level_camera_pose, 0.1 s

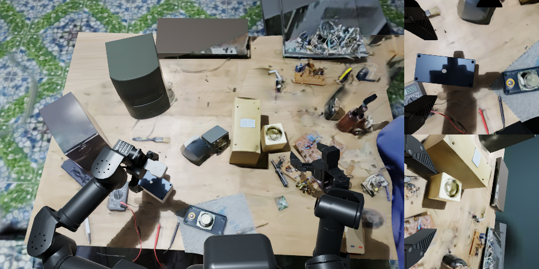R 377 1115 419, -27 58 77, 95 2 31, 108. L -236 1158 315, 6 100 0, -45 3 -89, 108. Camera 1282, -2 92 40, 100 2 0
R594779355473558577595502531108 L441789329506600500455503411108

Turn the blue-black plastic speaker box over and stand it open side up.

L440790327505600498449501414108
